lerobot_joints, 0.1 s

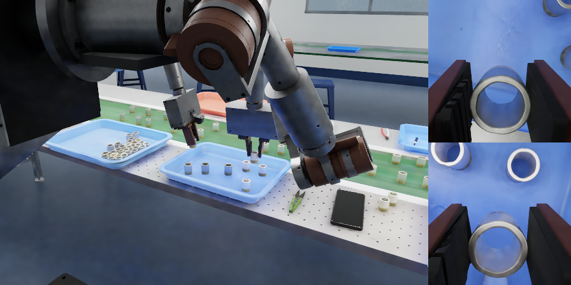R joints -63 67 78 -116 30 121 26, 445 -287 93, 23 4 -97, 18 -98 0, 24. L joints -135 -111 145 -66 -29 90 4, 444 -77 86, 5 -27 -96, -98 -21 1, 24. Camera -392 -647 478, 80 47 -37, 51 -86 0
{"right_j1.pos": -62.8, "right_j2.pos": 67.4, "right_j3.pos": 78.0, "right_j4.pos": -115.5, "right_j5.pos": 30.1, "right_j6.pos": 120.9, "right_j7.pos": 26.2, "right_grip.pos": 33, "left_j1.pos": -134.8, "left_j2.pos": -110.7, "left_j3.pos": 144.6, "left_j4.pos": -66.4, "left_j5.pos": -28.6, "left_j6.pos": 90.0, "left_j7.pos": 3.9, "left_grip.pos": 33}

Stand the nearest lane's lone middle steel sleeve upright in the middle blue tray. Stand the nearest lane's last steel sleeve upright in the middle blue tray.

{"right_j1.pos": -65.4, "right_j2.pos": 65.4, "right_j3.pos": 76.4, "right_j4.pos": -115.5, "right_j5.pos": 31.0, "right_j6.pos": 118.5, "right_j7.pos": 28.1, "right_grip.pos": 18, "left_j1.pos": -134.9, "left_j2.pos": -113.0, "left_j3.pos": 148.0, "left_j4.pos": -60.5, "left_j5.pos": -28.9, "left_j6.pos": 85.3, "left_j7.pos": 2.9, "left_grip.pos": 18}
